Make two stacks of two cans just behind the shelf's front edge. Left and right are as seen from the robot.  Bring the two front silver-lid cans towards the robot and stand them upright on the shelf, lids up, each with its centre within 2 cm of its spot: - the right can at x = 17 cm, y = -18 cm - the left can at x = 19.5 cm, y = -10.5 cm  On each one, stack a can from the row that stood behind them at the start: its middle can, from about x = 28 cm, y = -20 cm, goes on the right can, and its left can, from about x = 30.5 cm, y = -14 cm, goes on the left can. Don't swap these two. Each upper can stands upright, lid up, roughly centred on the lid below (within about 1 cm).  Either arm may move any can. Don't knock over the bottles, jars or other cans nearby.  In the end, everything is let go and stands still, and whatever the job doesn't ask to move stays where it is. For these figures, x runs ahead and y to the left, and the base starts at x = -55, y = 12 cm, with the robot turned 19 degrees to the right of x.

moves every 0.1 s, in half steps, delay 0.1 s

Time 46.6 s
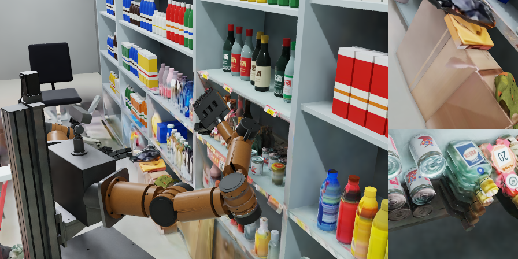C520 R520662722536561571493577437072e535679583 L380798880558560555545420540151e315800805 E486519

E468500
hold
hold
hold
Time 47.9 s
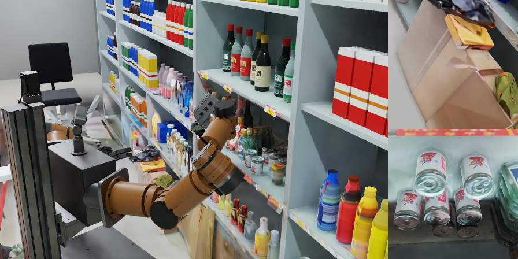C520 R525677727553578533481549415072e511655591 L380798880558560555545420540151e314800805 E470519

R509500496497506497500e483492502
hold
hold
hold
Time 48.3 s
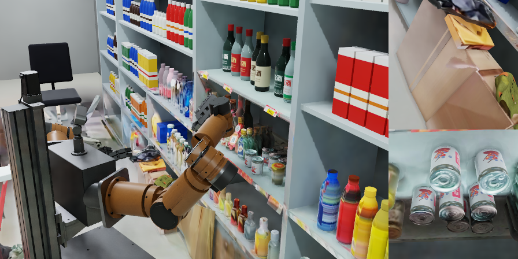C520 R526677727554578530479548415072e506653593 L380798880558560555545420540151e314800805 E470519

hold
R531516499495508503500e501496506
R604554488485528513500e498490524
R675590465476550523500e497482538
R703600441474560525500e497482547
R680584428477556517500e498484545
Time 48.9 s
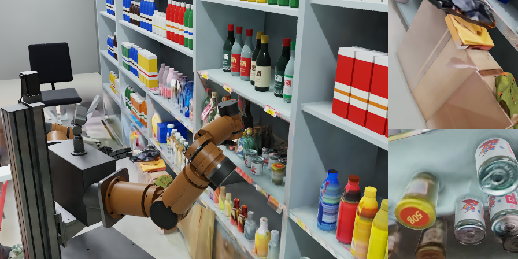C520 R559694719546589500445528421072e506650598 L380798880558560555545420540151e314800805 E470519

R614550443486536509500e497490528
R540518477495512503500e500498510
R507504496
R500500500
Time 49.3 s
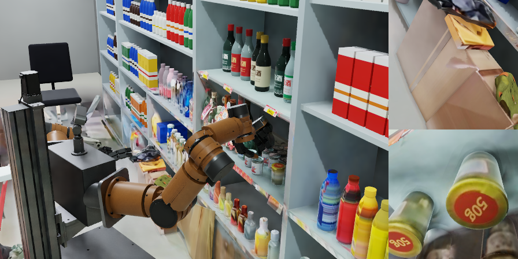C520 R574701712541590488432521430072e506649602 L380798880558560555545420540151e314800805 E470519

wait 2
R498508501
R495514505
R495514505
R497514503
